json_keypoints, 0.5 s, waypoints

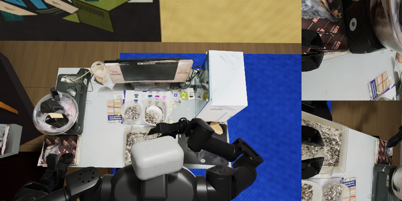R 249 19 187, -9 68 -73, 99 13 0, 23. L 157 486 90, 64 -9 -76, -14 -99 -1, 8. Camera 56 12 1381, 32 0 -95, 1 -100 0
{"right": {"points": [259.5, -62.7, 274.5, 227.7, 15.9, 186.9, 270.4, 21.4, 186.9]}, "left": {"points": [79.9, 496.2, 181.4, 154.6, 471.8, 89.7, 158.6, 499.4, 89.8]}}

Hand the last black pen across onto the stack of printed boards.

{"right": {"points": [258.9, -62.7, 274.5, 227.6, 16.5, 187.2, 271.0, 21.7, 187.2]}, "left": {"points": [86.9, 520.4, 134.6, 162.3, 499.9, 43.0, 165.1, 519.7, 43.1]}}
